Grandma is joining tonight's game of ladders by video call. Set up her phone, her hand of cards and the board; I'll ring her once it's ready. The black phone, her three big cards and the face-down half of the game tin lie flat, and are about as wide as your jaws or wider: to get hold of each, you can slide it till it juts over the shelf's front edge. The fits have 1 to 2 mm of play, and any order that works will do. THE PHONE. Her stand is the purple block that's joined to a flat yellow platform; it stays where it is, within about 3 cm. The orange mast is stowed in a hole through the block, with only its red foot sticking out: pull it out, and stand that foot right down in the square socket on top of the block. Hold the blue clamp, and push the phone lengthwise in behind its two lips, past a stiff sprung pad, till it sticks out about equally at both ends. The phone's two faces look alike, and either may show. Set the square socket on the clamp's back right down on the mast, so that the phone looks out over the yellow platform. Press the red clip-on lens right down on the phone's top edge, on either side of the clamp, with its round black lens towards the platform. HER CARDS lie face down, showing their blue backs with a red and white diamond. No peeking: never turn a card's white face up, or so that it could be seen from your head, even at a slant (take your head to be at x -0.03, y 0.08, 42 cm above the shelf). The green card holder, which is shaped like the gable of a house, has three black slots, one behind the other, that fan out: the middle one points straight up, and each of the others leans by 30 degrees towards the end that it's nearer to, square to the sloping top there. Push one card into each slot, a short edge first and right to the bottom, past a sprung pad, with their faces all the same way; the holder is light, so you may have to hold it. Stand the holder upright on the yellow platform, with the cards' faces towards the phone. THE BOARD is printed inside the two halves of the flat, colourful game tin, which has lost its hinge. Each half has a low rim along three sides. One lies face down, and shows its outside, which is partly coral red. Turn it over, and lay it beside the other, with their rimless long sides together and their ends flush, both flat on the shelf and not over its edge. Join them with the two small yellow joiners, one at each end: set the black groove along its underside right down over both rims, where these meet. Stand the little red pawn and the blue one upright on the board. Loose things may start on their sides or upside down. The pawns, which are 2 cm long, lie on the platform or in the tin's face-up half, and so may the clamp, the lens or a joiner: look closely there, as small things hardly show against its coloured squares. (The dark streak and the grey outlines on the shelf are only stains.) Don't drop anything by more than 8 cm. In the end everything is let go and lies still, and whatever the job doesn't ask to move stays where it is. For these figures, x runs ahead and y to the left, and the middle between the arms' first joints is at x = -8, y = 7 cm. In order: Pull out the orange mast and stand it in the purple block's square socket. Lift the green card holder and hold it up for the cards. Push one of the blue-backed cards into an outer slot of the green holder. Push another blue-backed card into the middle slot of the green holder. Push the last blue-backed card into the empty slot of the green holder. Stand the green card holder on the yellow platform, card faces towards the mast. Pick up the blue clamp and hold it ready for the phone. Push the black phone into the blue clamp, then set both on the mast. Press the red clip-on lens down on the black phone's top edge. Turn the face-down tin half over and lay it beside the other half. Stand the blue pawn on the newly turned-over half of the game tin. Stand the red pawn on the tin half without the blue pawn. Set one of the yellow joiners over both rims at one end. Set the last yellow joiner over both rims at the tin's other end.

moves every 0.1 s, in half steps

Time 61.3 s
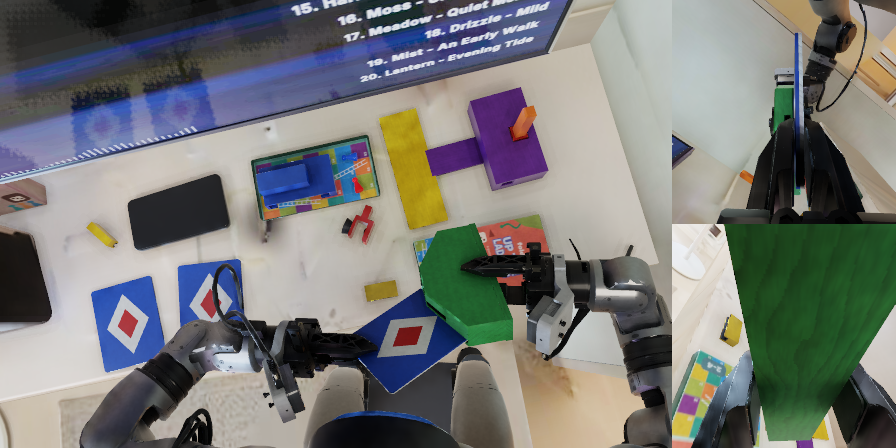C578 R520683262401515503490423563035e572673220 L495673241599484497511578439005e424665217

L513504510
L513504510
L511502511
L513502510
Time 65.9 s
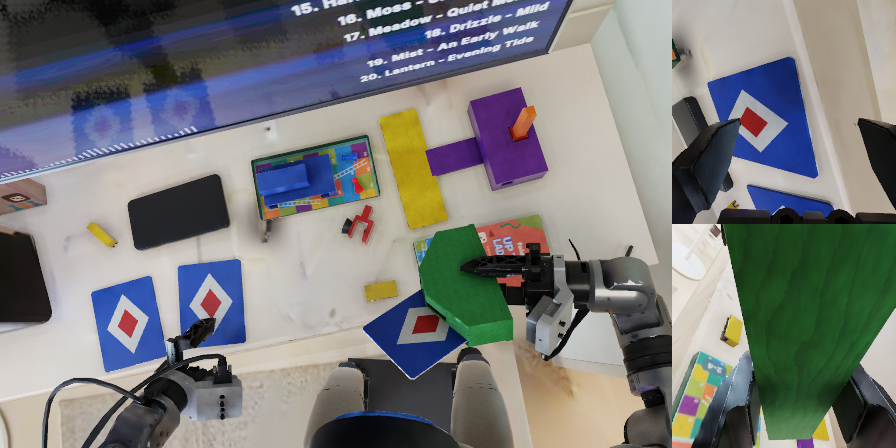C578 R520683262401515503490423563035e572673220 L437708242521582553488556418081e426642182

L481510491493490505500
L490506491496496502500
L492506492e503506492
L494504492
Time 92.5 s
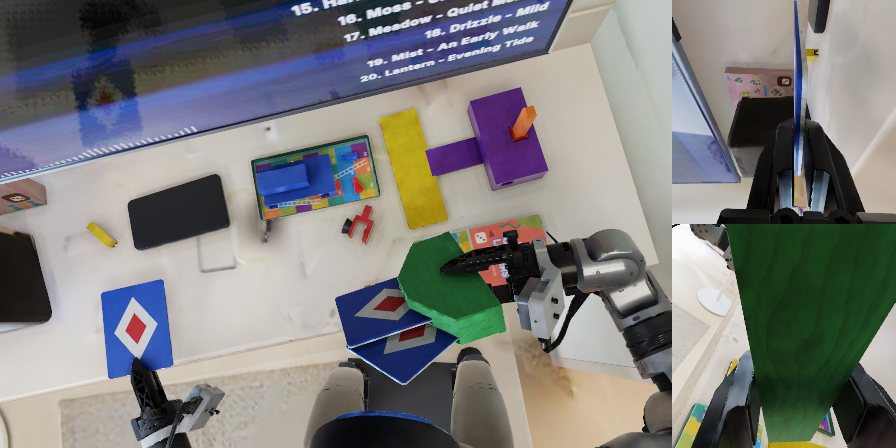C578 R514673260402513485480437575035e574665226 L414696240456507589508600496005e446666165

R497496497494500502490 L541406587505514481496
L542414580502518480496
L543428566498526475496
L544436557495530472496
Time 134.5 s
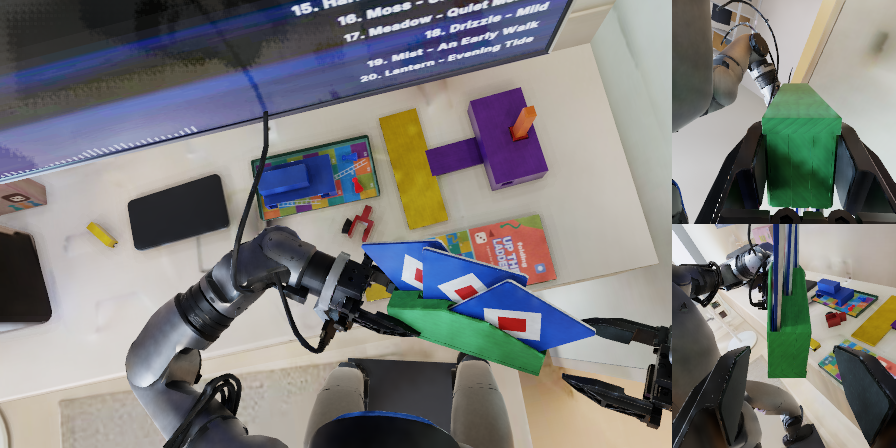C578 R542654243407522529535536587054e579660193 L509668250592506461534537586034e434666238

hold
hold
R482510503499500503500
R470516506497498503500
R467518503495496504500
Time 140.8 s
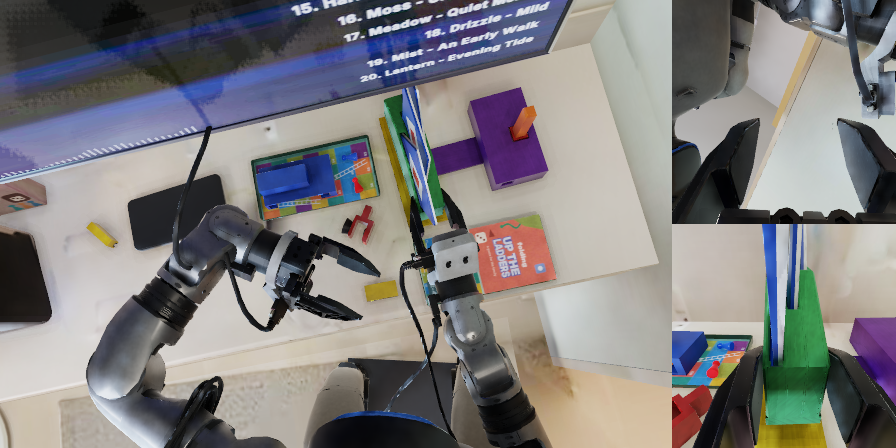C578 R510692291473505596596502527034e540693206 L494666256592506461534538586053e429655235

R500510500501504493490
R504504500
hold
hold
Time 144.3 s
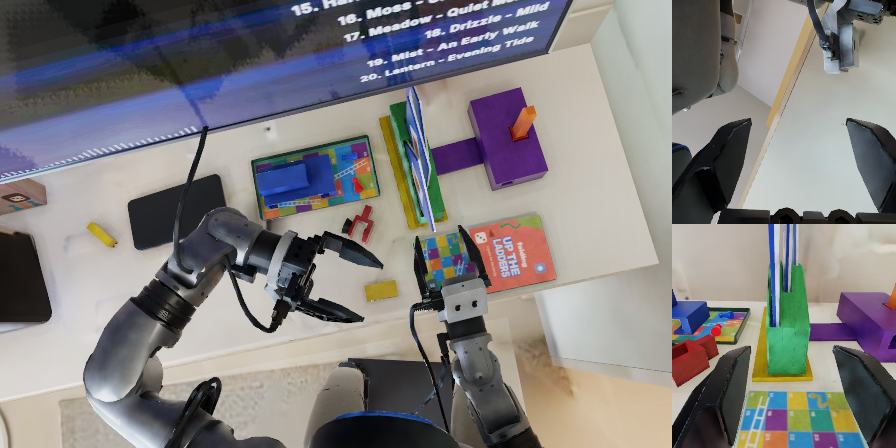C578 R514697280475504597597500525053e544692194 L495666258595508470525539589072e428654234

R498490496 L545472524489438511516
L548476525487436510500
L536490533483434511500
L523494540485434515500
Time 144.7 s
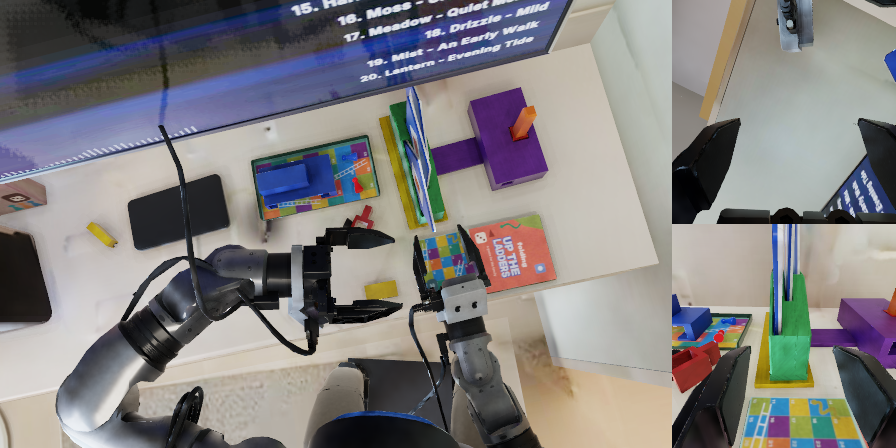C578 R514695280475502597597500525053e544692194 L501663262599515504490544589081e425649229

L506504550484436518500
L494512557483438520500
L478526561478438525500
L468532559477438527500
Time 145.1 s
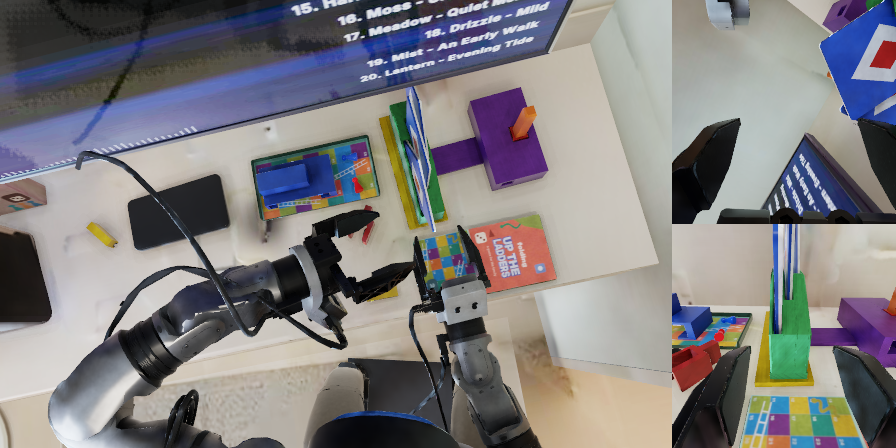C578 R514696279475502597597500525053e544692194 L500665273585531543447548570081e425646228

L458542550474440531500
L451548544472444531500
L440554543471446534500
L432558540470446537500
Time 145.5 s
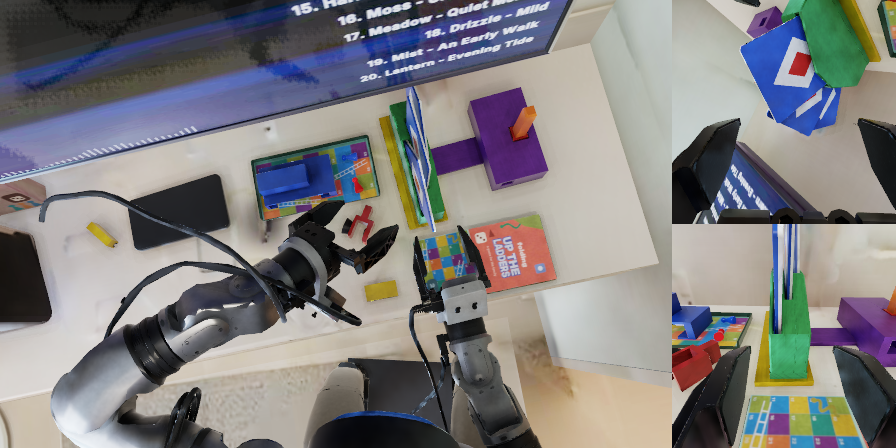C578 R514696279475503597597500525053e544692193 L492672281559553561419543540081e426645230

L421562540469448539500
L416562538468450542500
L406562540467452544500
L402562539466454547500e522518536
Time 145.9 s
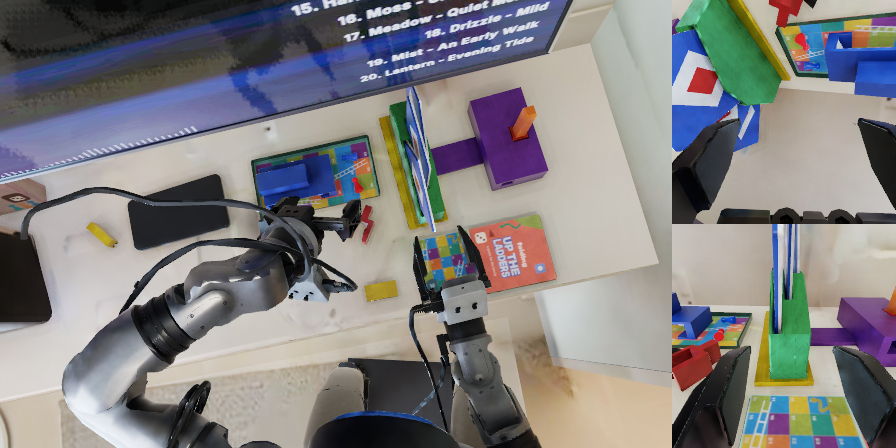C578 R514696279475503597597500525053e544692193 L477682288523575561403524507081e429646235

L396564537464454548500e525520539
L395558538466456547500
L427534527478470531500
L462518512489486515500
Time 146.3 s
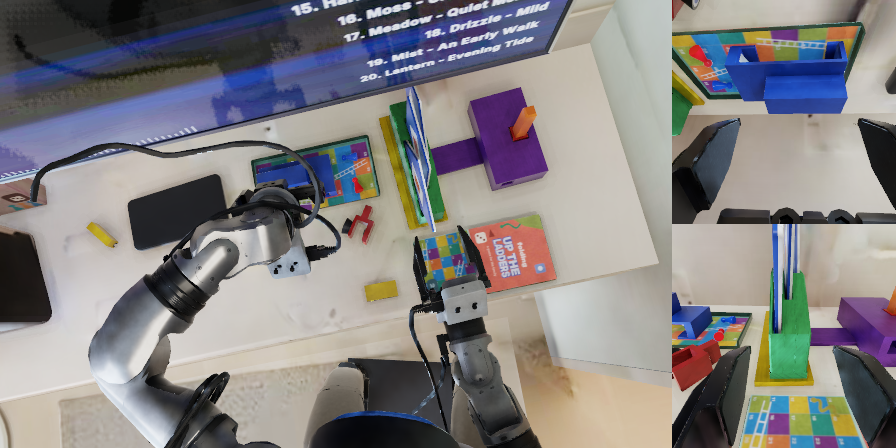C578 R514696279475503597597500525053e544692193 L464690293494587549401502484081e433648241

L488506503498496505500
hold
hold
hold
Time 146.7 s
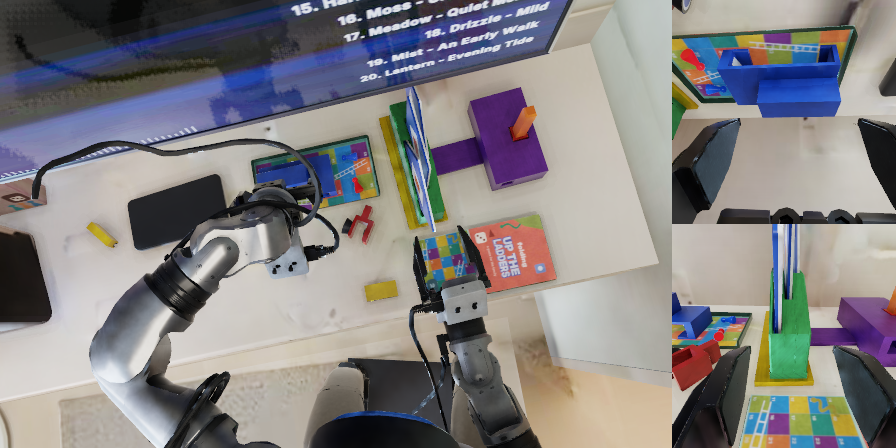C578 R514696279475503597597500525053e544692193 L463691293491587548401500483081e433649241

hold
hold
L497516512
L495530519502498499500
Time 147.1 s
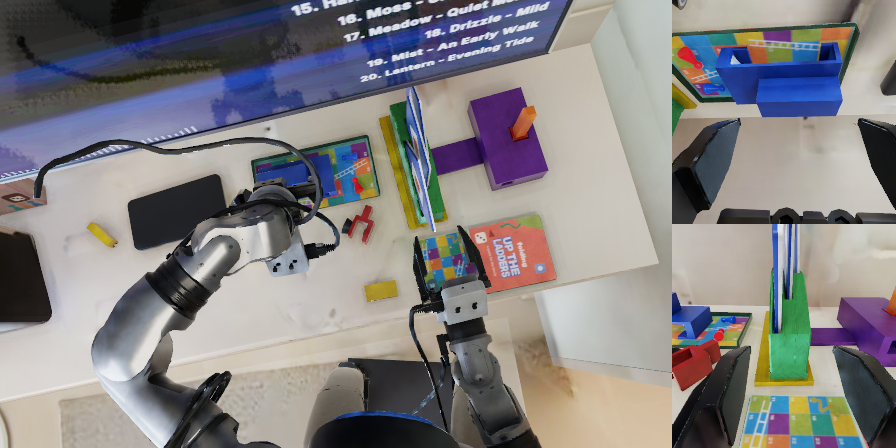C578 R514696279475503597597500525053e544692193 L463692294491587548402500482081e434649241

L495534519
L493530518
L494524516
L495522513500498500500
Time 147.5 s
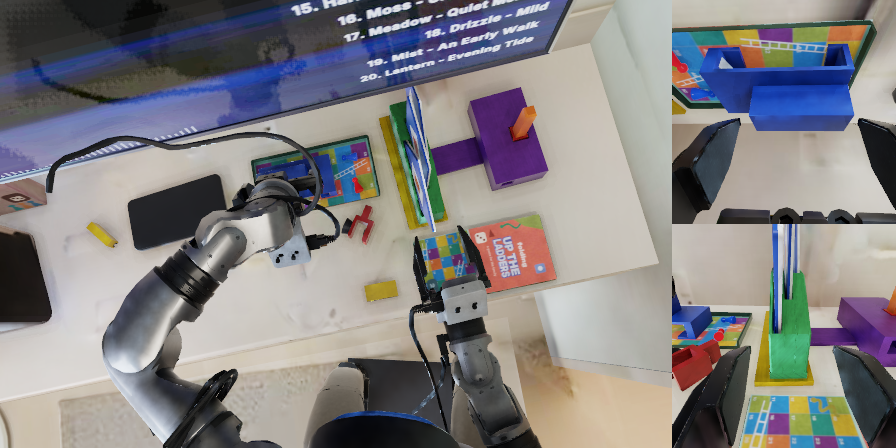C578 R514696279475503597597500525053e544692193 L462697298491587549402500481081e435651243

L495520509
L497518508
L497516508
L497516508
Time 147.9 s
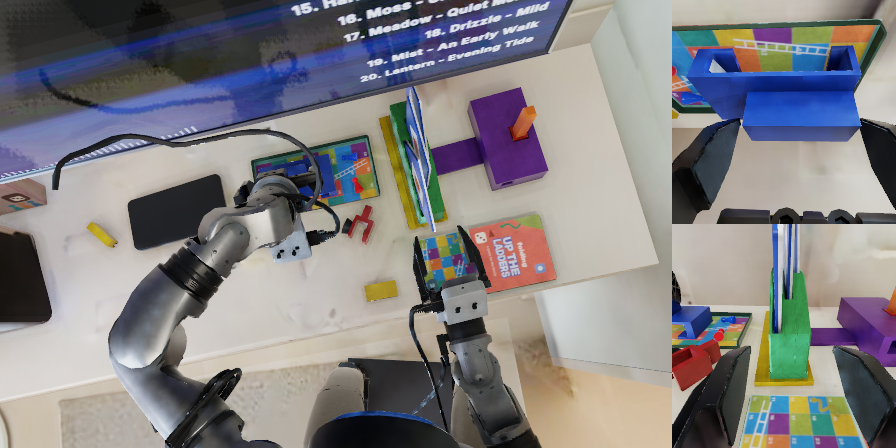C578 R514696279475503597597500525053e544692193 L461699299491587549402501481081e436652244

L498518505
L499514503501500502460
L500508500501500502460
L500502500500500500460
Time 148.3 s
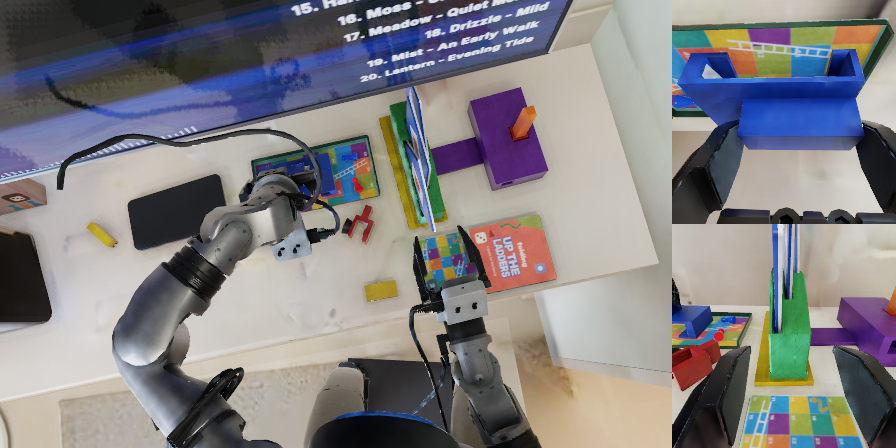C578 R514696279475503597597500525053e544691193 L461701300490586549402500480069e437653244

L499504498498500501460
L499504498498500501460
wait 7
R499492483508478492491 L502472499
R500482465514454487491 L502440499499502498490
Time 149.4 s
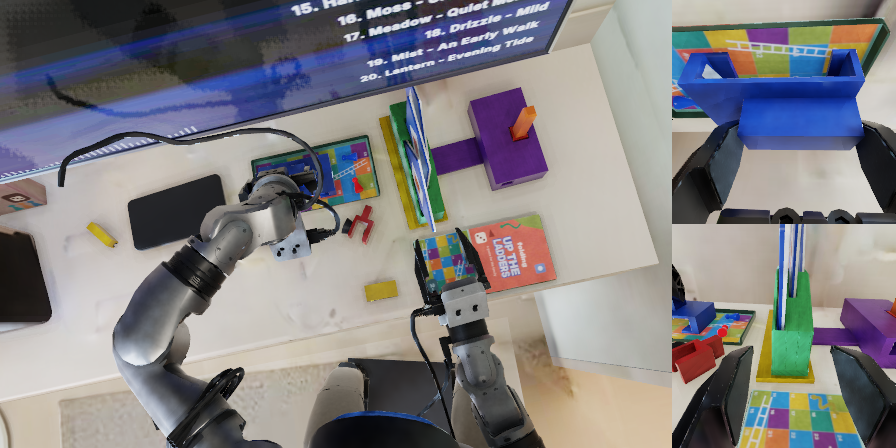C578 R513696277468502595595496532048e547690193 L461699300489587548402499481069e436652244

R504472453520438485495 L523426477500524485490
R505462455521436489500 L540424457502544473490
R507462454523438488500 L559436434499562466490
R509462455524438490500 L578440428496570460490
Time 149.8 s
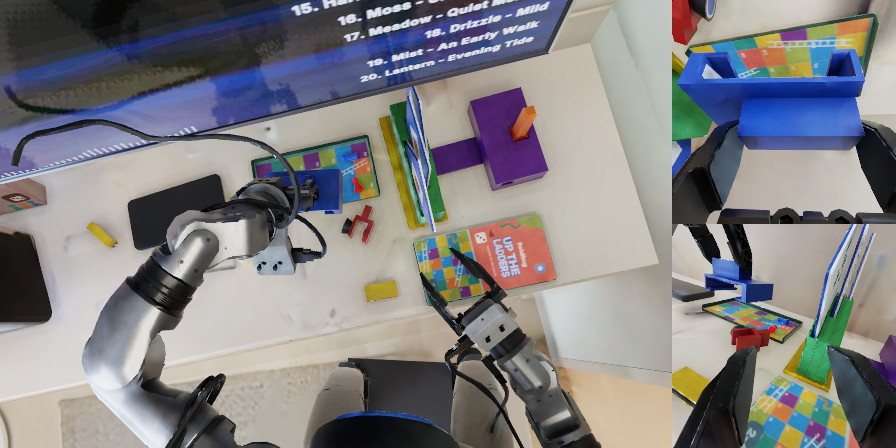C578 R513692269436498577576483563045e560685193 L465690294508588548400509500069e432647240

R514466455523438488500 L575448425494570459490
R516464456522440486500 L573454421489570459490
R516466456522440486500 L572466419483568459490
R516466456522440486500 L565474418479564461490
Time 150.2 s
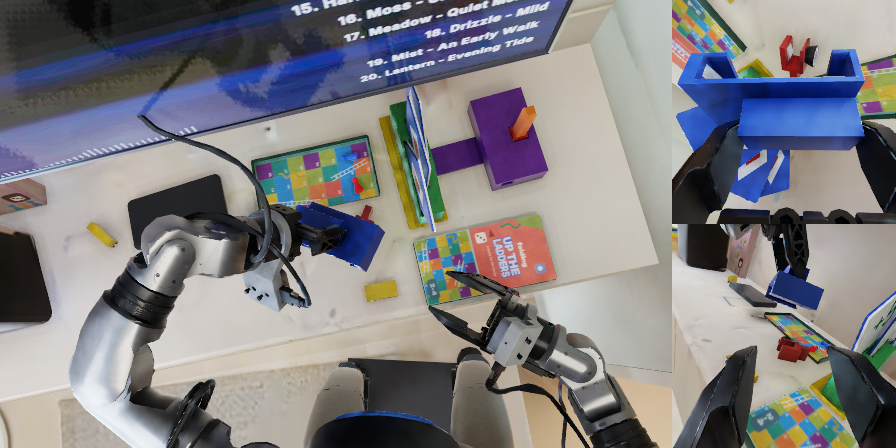C578 R513687258408498540538466586045e570678199 L479683278549583525417537542069e430646237

R519468457522440486500 L563484417473560462490
R519468457522440486500 L564488414469558463490
R520468459522440486500 L564500414463554464490
R519470457520440485500 L564508414459550465490
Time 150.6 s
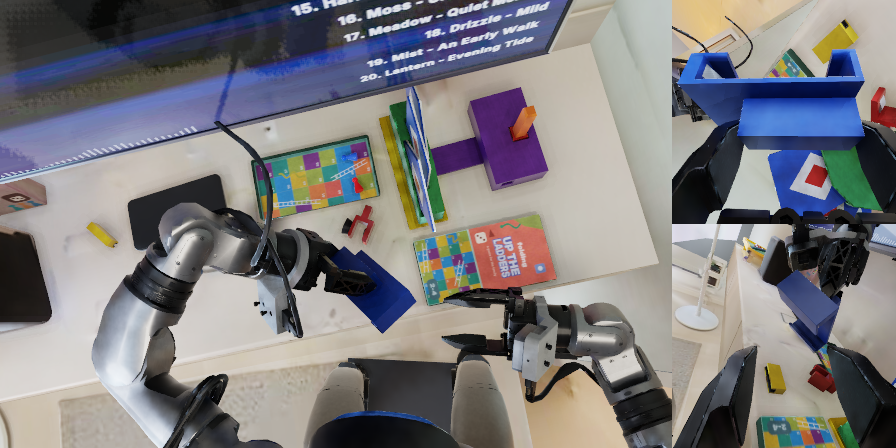C578 R514682249400505500498452588045e574674207 L491684263569571487445563555069e434652241

R519470457520440485500 L564522414455548465490
R519470457520440485500 L562530415453544466490
R514478477514464492500 L538520447471528478490
R511486495506486498500e509480516 L513502484490510491490
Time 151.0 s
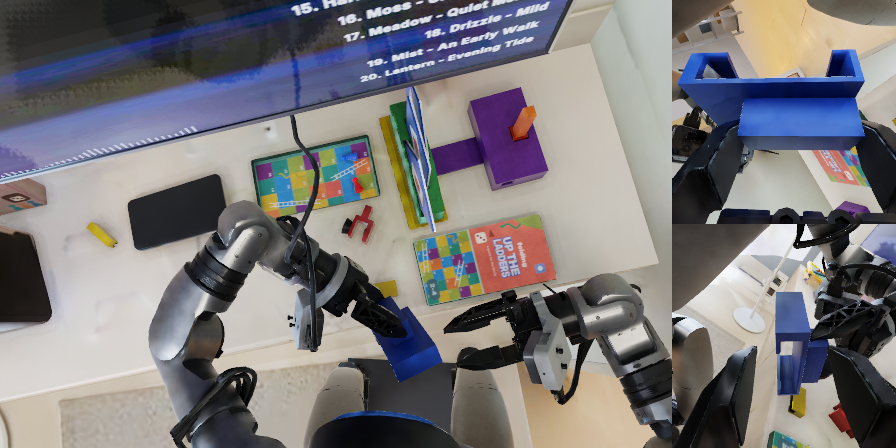C578 R516679242406514470467446577045e575670214 L500689250573552455470583547069e441664245

R507490506e507486506 L499492503
R507490510 L500492500
R505490513503506503500 L501492497
R506490515503506503500 L501492497
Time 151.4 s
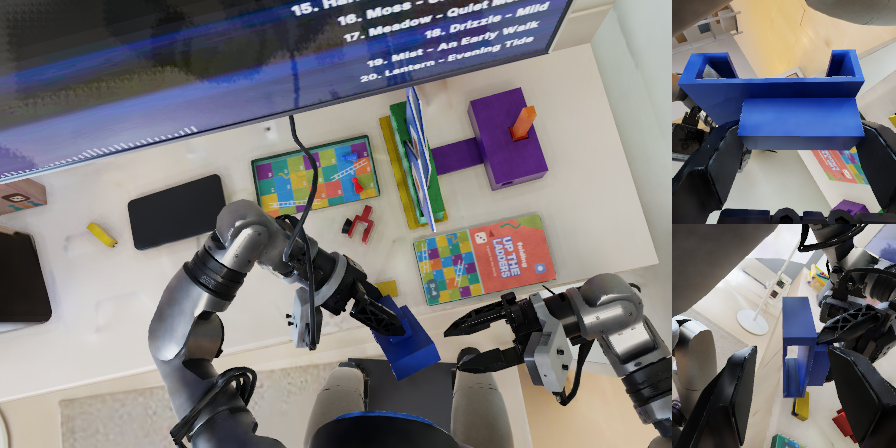C578 R516678241406514469466446577045e576669215 L500689250573552455469583547069e441664245

R505492513503506501500 L502492499
R504494509 L501494497
R502496506
hold
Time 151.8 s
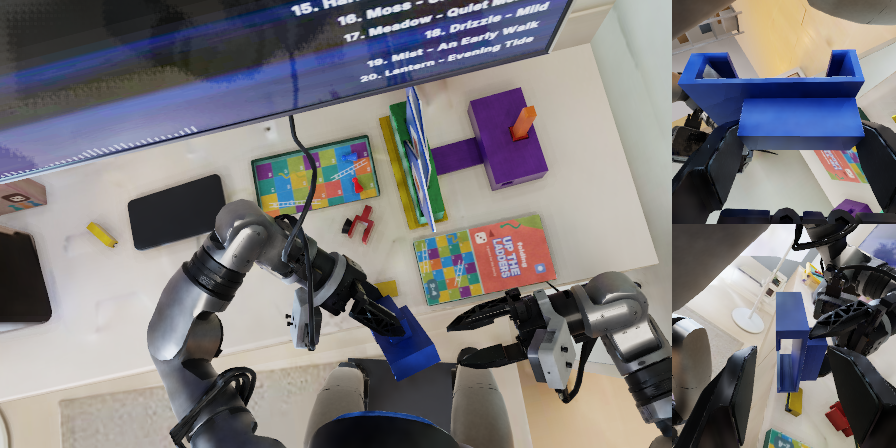C578 R517677242405514471468445577045e576669215 L500688250573552455470583547069e441663245

hold
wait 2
R485504495
R473506492
R465508489
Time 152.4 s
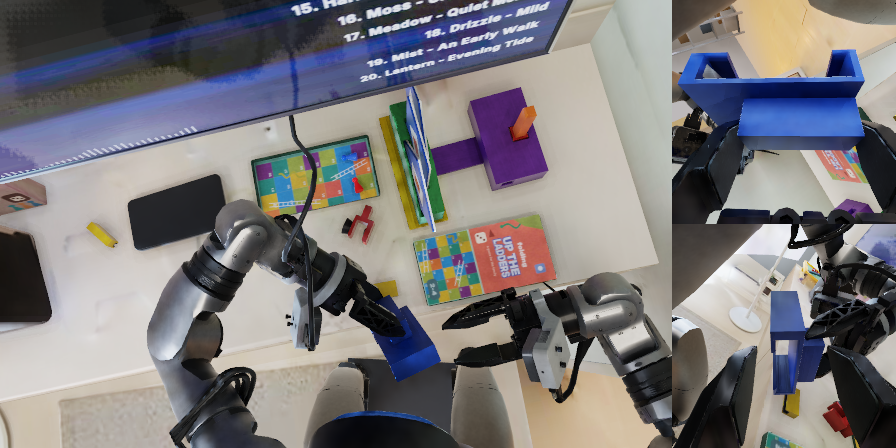C578 R514677243405514472469445578045e576669215 L500688250573552455470583547069e441663245

R469510487
R473508488500496500500
R477508488e499500507
R478506490e499498509
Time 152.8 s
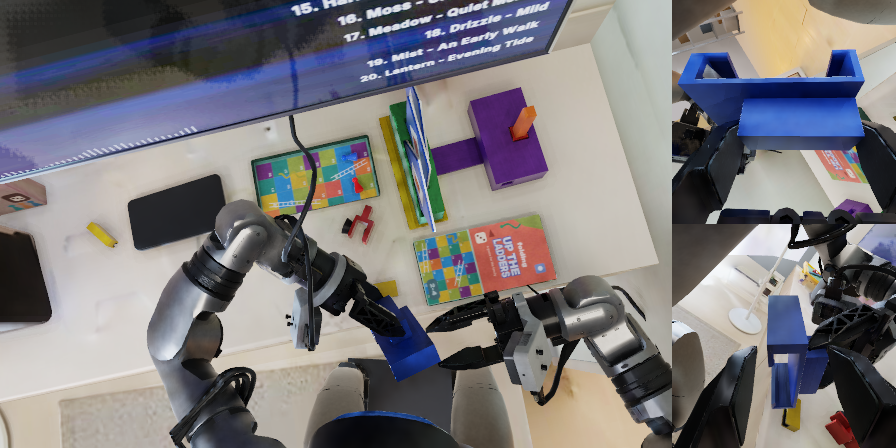C578 R510678242405514472469445578045e575670216 L500688250573552455470583547069e441663245

R482508488
R482506488
R482506488
R487504490502496499460
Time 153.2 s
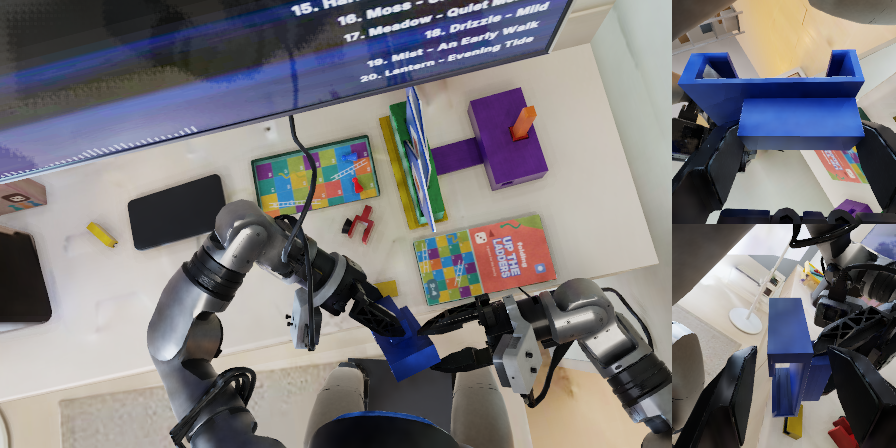C578 R508679241405514472469445578038e575670216 L500688250573552455470583547069e441663245

R492504491502496499460
R495502493500496500469
R494500496501498502475
R496500495501498502475
R496500495501498502475
R496500495
R497500497
R497500497
R497500497
R497500497
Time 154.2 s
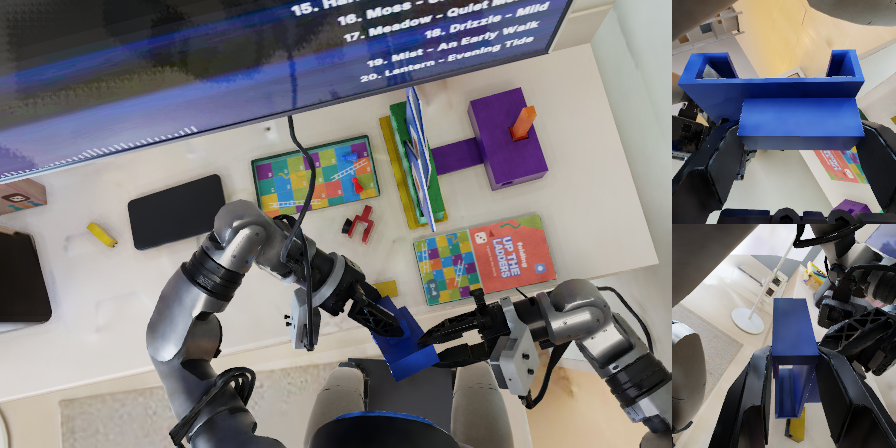C578 R508679240406514470467445577025e575671217 L500688250573552455470583547069e441663245

R497500497
R497500497
L504500500
L503500501
hold
L504500500
L504500500
L503498501500500500514
L502498499500500500513
L502500499500500500512
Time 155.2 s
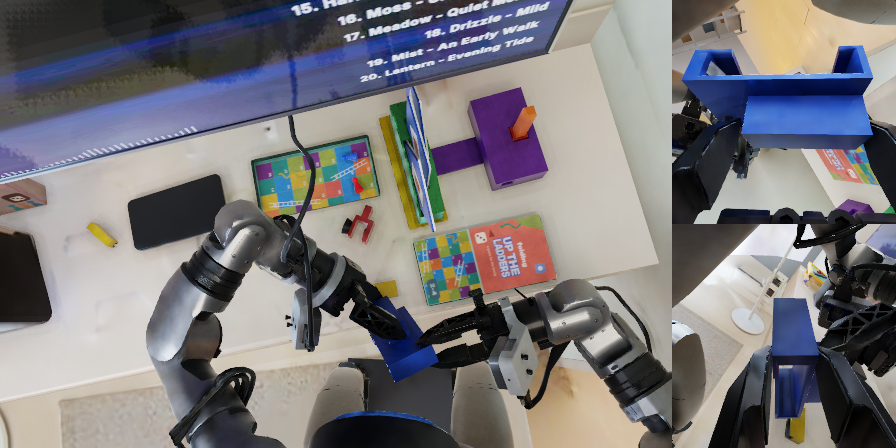C578 R507679240406514470467445577025e575671217 L500687250573551455471584546080e441663245

hold
L485496511e490474502
L473486518e487466501
L452474531
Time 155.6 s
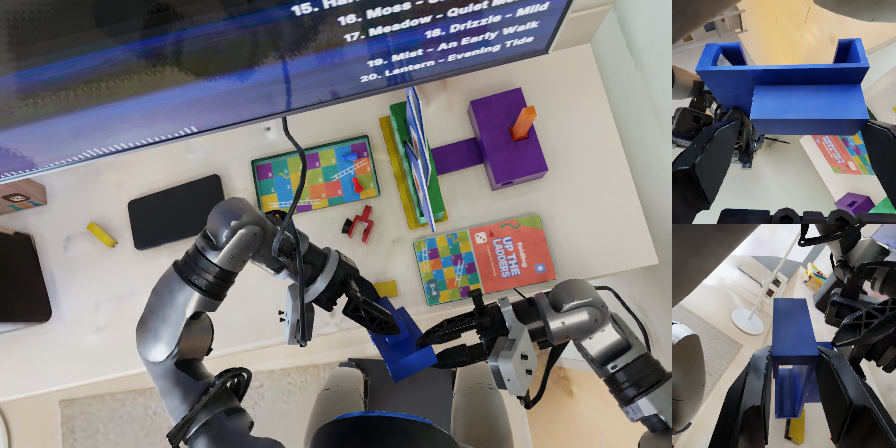C578 R507679240406514470468445577025e575671217 L498685251574550455472584546081e439659245

L439470536
R491484510476506504490 L431470542508484483485
R482466523454510509490 L434480543515470463485
R474448531436514514490 L443476539520462446491e437496429
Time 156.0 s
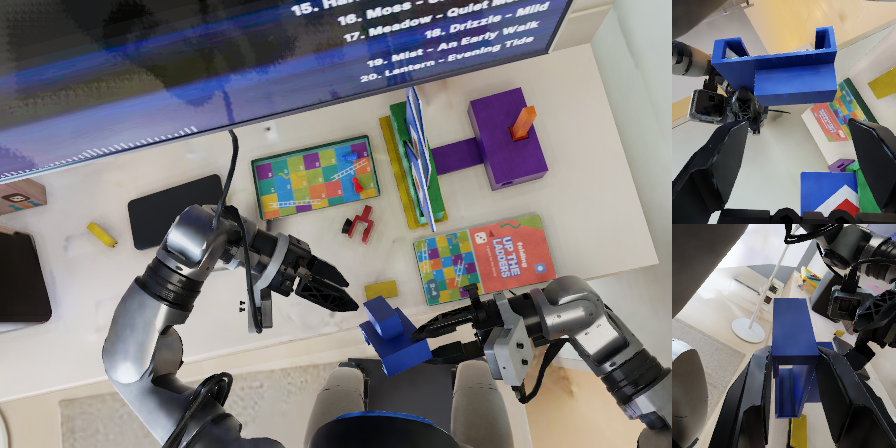C578 R505676242404507472471456585025e574671218 L486680258585541466477586545067e432655239

R472446531432516514490 L451464544529462440500e453494435
R471448530430514514490 L454460541526462437500
R471448530430514514490 L449466543520460439500
R471448530431514516490 L446462547518456440500
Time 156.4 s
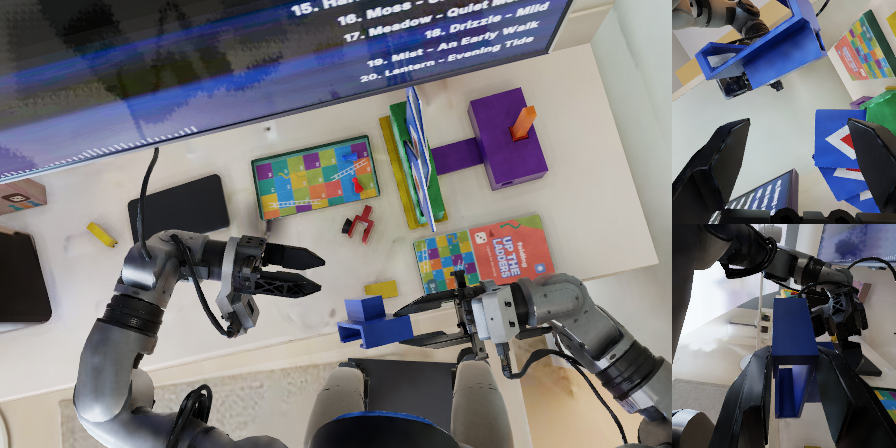C578 R500667248402489481482491598025e574669221 L478675264599510491497586551067e426656229

R470448528431514516490 L444460548513454443500
R471448530433514515490 L444464548504452444500
R471446530433512515490 L444464548499450446500
R471446530433512515490 L443468546488450446500
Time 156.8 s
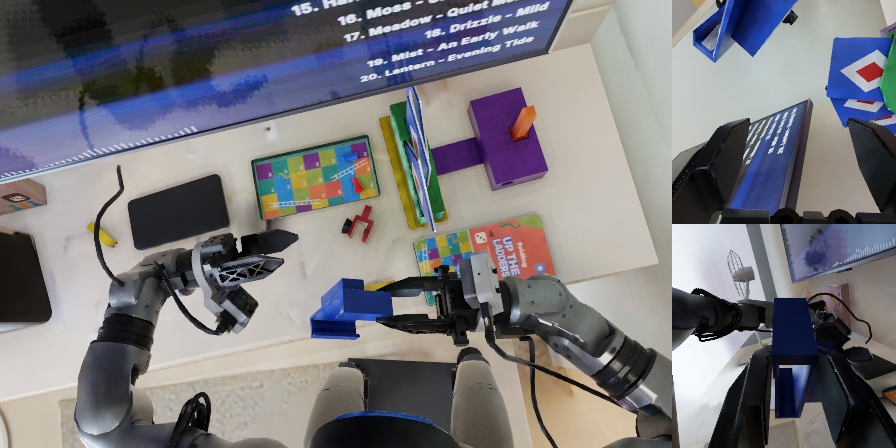C578 R494659254403477498491529595025e573669224 L469671271595477519510585552067e424660224

R470446528431512516490 L444468543484450446500
R481464517455508511490 L445474545480450448500
R492480506479502507490e492514501 L446474542478450448500
R501492502e494514496 L448478542475450452500e495518463
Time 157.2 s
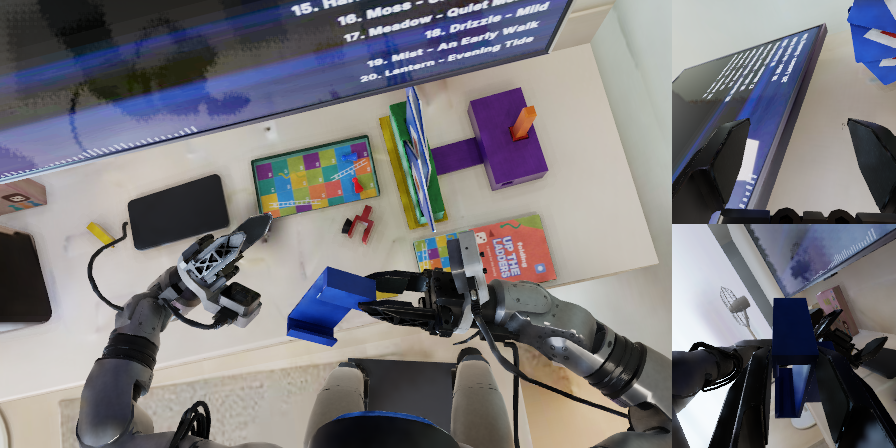C578 R491654256404473508493551586025e572669226 L461668277577456546521586547067e424663220

R503492503 L447482540472450453500e494512461
R504496505 L447480540470448460500
R502496504 L450482541468448466500
R502496504 L453492537462446473500
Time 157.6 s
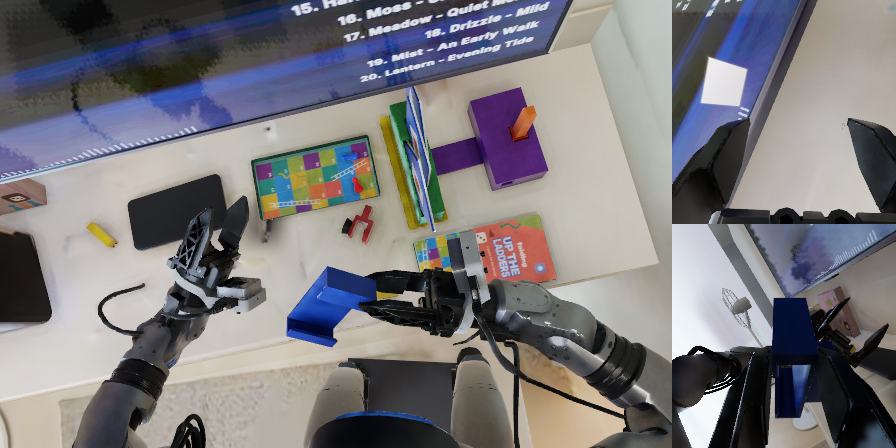C578 R491653256404472508492551585025e572670225 L452666284546452575530588537067e422663213

R501496502 L456500536458446477500
L458506533453446481500
L459510531451446482500
L458518529450448480500
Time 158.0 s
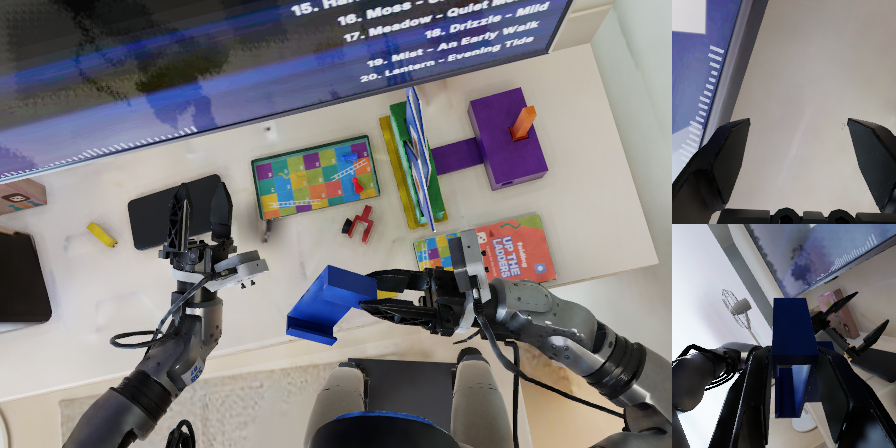C578 R491653256404472508492551586025e572670225 L443667291507474596533592522067e421658212

L459524526449450478500e503516512
L458528524452454473500e509534520
L457534522454458467500
Re494512496 L456542519458462461500
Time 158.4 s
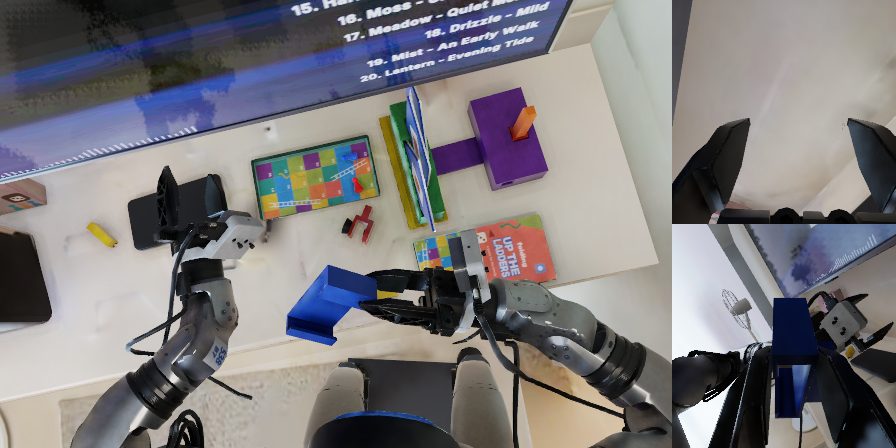C578 R491653256405471508492551586025e571671225 L437672296479504598549587507067e423663216

Re494512496 L455550517460464456500
L452558516463466448500
R501504502 L451558517466466445500
L450558515469466442500
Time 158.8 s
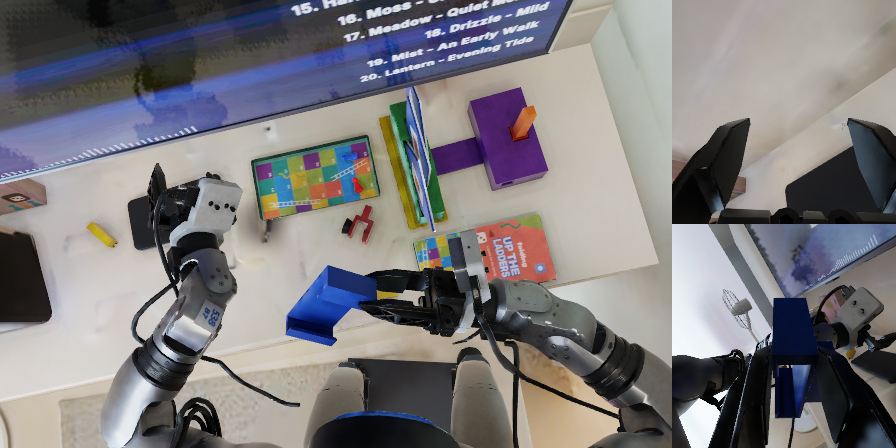C578 R491653256405471508492551586025e571672225 L431682299468534588574567501067e427669223

L451556517471468441500
L450556515471466441500
L452556516471466441500
L452556516471466441500
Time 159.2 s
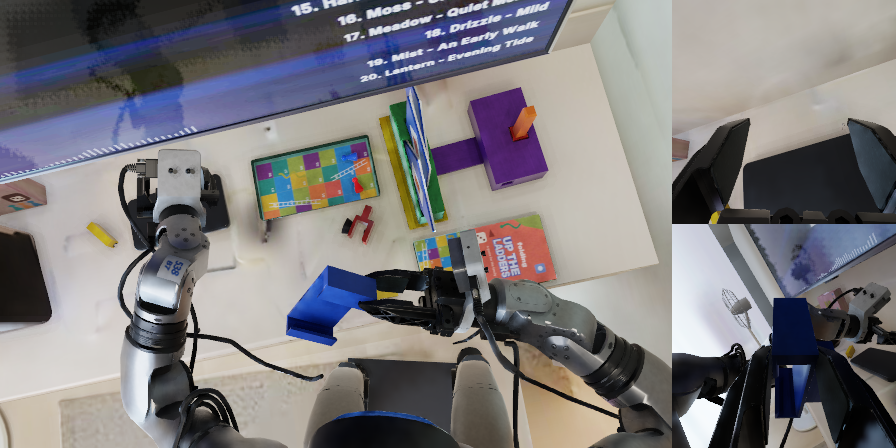C578 R491653256404472508492551586025e571672225 L425692302470561574593536508067e431670231

L452560514469466442500
L453562511468466440500
L454568509466468440500
L461552499476478464500
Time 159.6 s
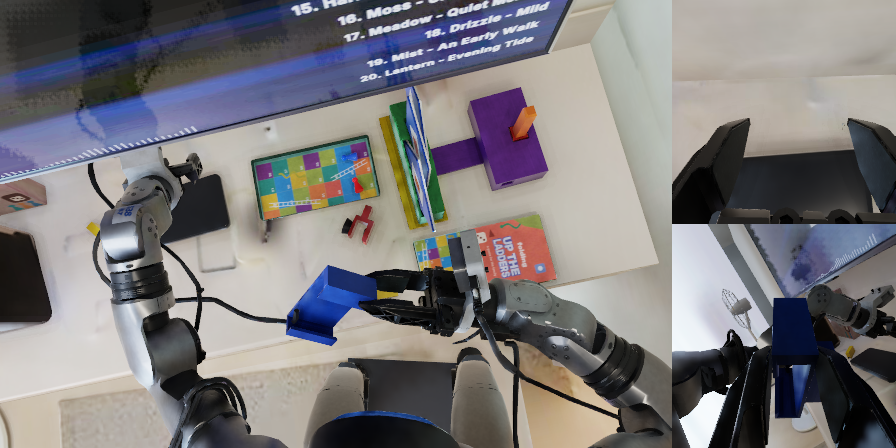C578 R491653256404472508492551586025e571672225 L420700307486580558598500522067e435663240

Re494510496 L469536487483488492500
Re494510496 L479518487493498505500
L488502498499500507500
L491500499499500507500
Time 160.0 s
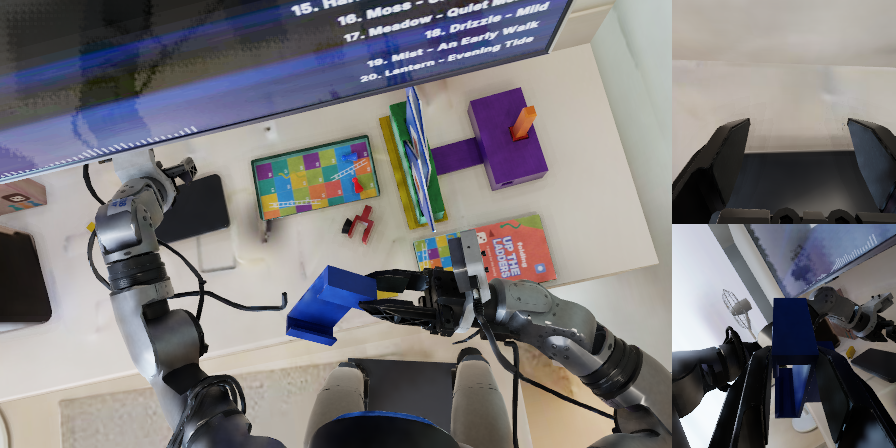C578 R491653256405471508492551586025e570673224 L418703305488583554597498525067e436660243

L490498498499500507500
L494498500
L496496502
L496498500
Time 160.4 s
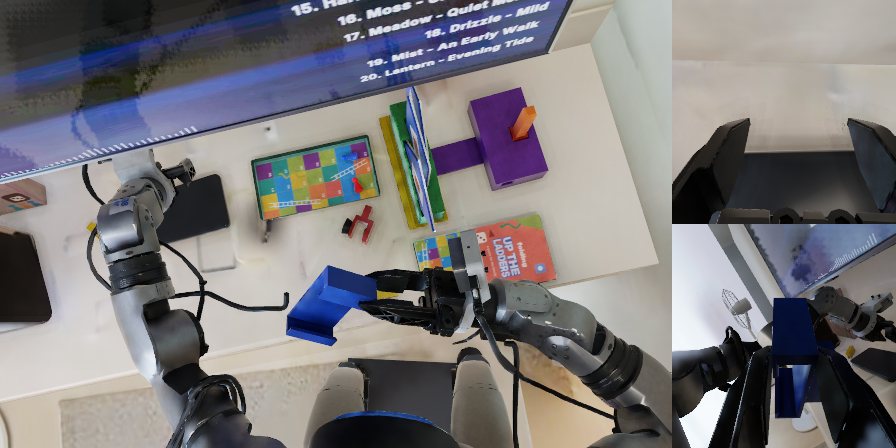C578 R491653256404472508492551586025e570673224 L417704305485583553597501525067e436661242

hold
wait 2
L497516499504496500500
L497536497508494499500
L502532488507494497500
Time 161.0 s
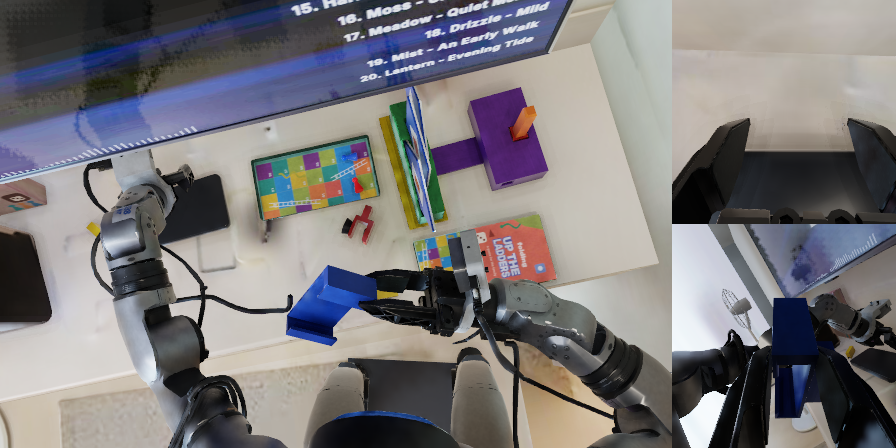C578 R491653256404472508492551586025e570673224 L415708303482582554596502528067e435664240

L512512482507498495500
L511500460505500496500
L510498441503500497500
L509498433503500497500
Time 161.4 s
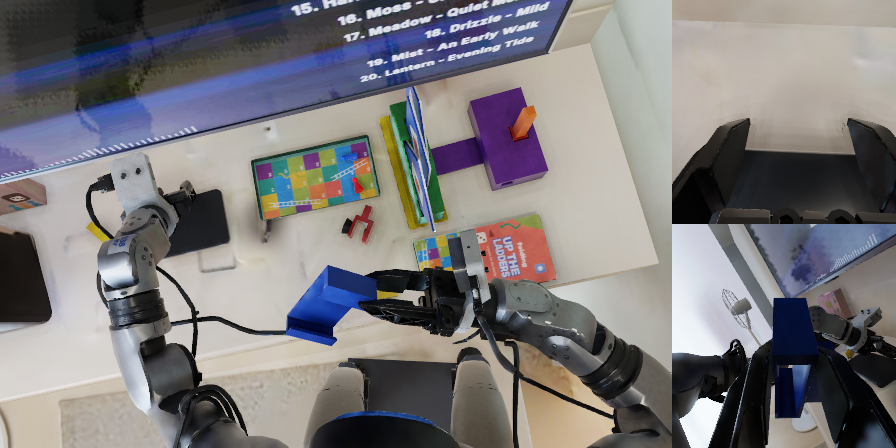C578 R491653256404472508492551586025e570673224 L415708297482580557596502529067e432670231

L512496432
L510496431505502496500
L508498427
L505494430
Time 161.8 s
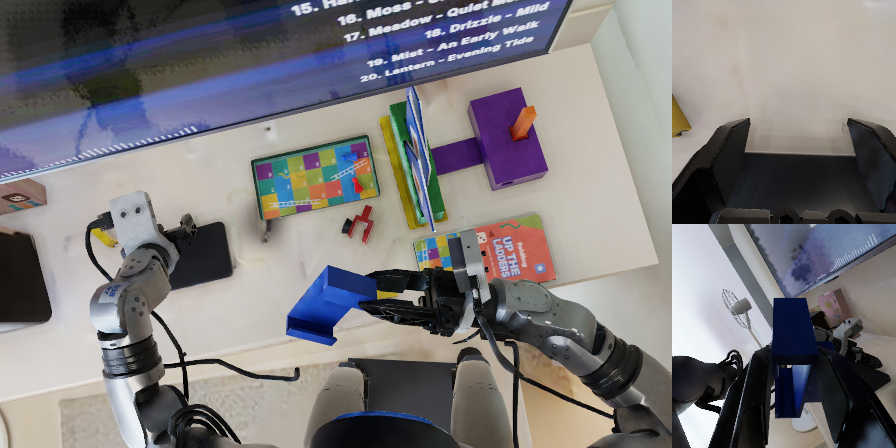C578 R491653256404472508492551586025e570673224 L416709284482579558596501528067e428675219

L505494430504500498500
L505496430
L503496429506500498500
L500496428
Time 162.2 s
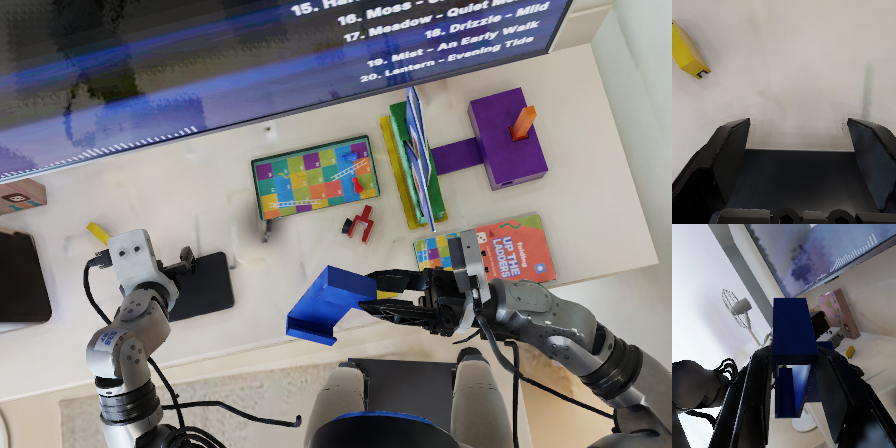C578 R491653256404472508492551586025e570673224 L416708273482578560596501528067e428677207

L500496428504498498500
L502498432
L501498436504500498500
L500500448
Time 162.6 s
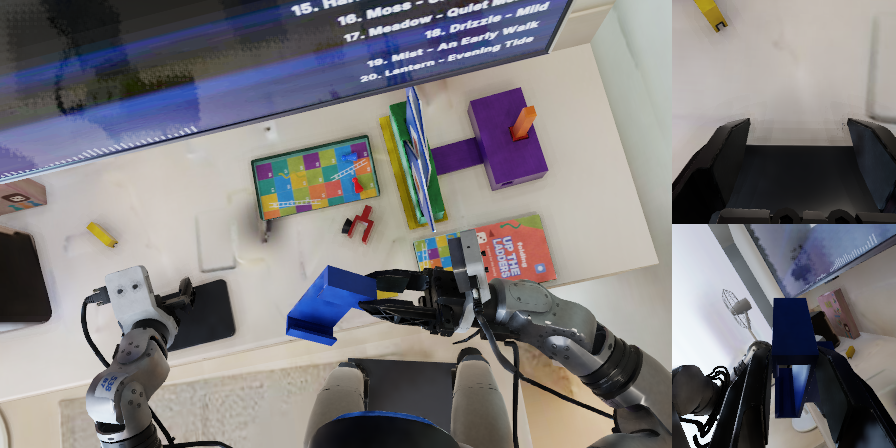C578 R491653256404472508492551586025e570673224 L417708262483577562596499528067e430678196

L497500456
L493502462
L492502465500496500500
L493502468
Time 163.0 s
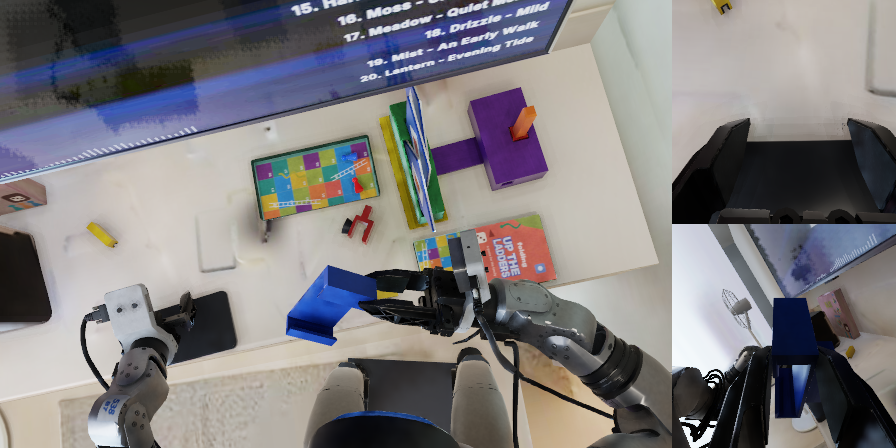C578 R491653256404472508492551586025e570673224 L418707258484575564596498527067e431677190

L492502475
L492504477
L491504473
L492504471
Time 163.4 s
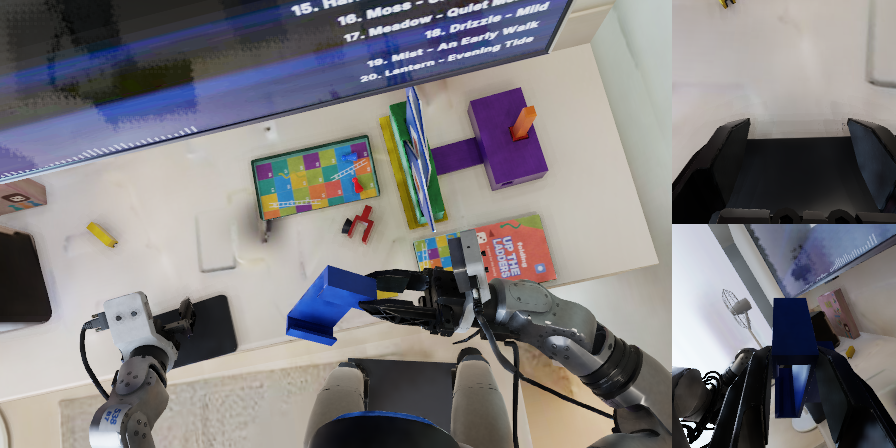C578 R491653256404472508492551586025e570673224 L418707256484575564596498527067e432677188

L491504469
L492504475
L491506480
L491506484
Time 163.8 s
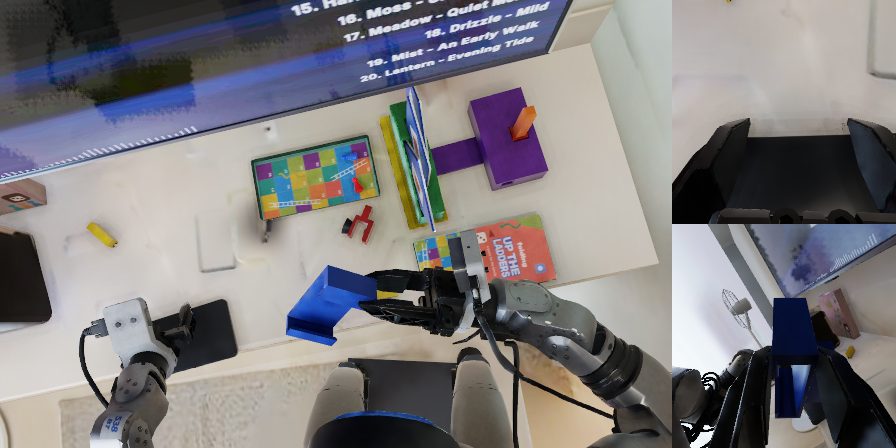C578 R491653256404472508492551586025e570673224 L418707254484575564596498527067e433677186

L491506484
L491506484
L491506484
L493506488
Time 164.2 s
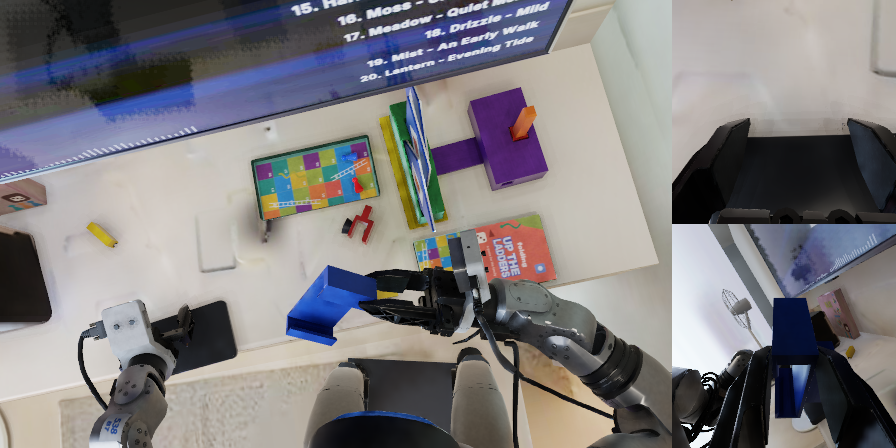C578 R491653256404472508492551586025e570673224 L417707253483575564596498527067e433676185

L496506491
L497504493
L497504493
L498504494
